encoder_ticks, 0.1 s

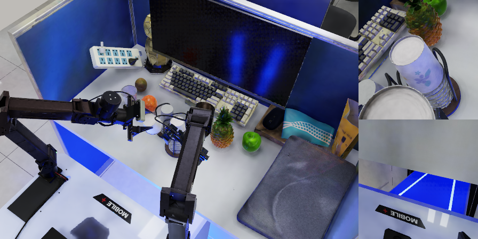R joints 20 87 95 -89 -23 19, 240 -147 240, -3 40 -92, 2 -92 -40, 82. L joints -44 74 53 -6 0 23, 301 21 221, 65 -61 -45, -76 -55 -35, 55. Camera -294 -497 1241, 51 33 -79, 55 -84 0
2271,3041,3124,1030,1786,2261,82,1551,2885,2656,1976,2043,2314,55

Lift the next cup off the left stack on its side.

2271,3041,3124,1030,1786,2261,82,1384,2815,2460,2241,1862,2522,53
